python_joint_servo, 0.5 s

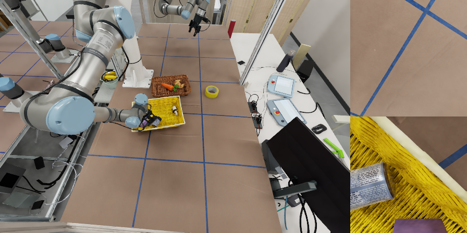R joints 18 -125 114 -31 112 115, 147 -547 57, -16 12 -98, -59 -81 0, 88. L joints -65 -117 -104 -56 -150 -52, 494 371 260, -34 -20 -92, 51 -86 0, 87. Camera 419 -1138 999, -4 57 -82, 100 6 0
right.servo_j([0.309, -2.190, 1.998, -0.549, 1.953, 2.004])
right.gripper.move(0.088)
left.servo_j([-1.127, -2.043, -1.818, -0.970, -2.612, -0.912])
left.gripper.move(0.087)

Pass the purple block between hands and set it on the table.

right.servo_j([0.303, -2.178, 1.983, -0.543, 1.950, 2.008])
right.gripper.move(0.046)
